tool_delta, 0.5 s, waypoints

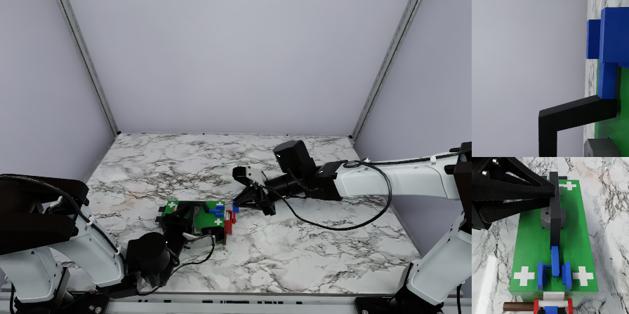R 13 488 390, -87 49 0, 0 0 100, 7. L -115 503 385, 25 0 97, -1 100 0, 9. Camera 643, 1 65 76, 100 -1 0

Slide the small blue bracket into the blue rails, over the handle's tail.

R499501504500499501493 L500500500500500500491
